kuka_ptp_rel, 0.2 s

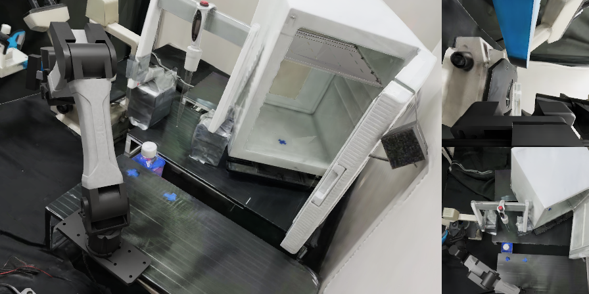R joints 62 128 67 41 34 -80, 365 407 66, 86 42 -28, 24 15 96, 18. Camera -374 -297 685, 75 26 -60, 51 -82 27

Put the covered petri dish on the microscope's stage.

PTP_REL {A1 0.08, A2 -0.05, A3 -0.08, A4 0.03, A5 0.08, A6 0.03}
GRIP(12.7)
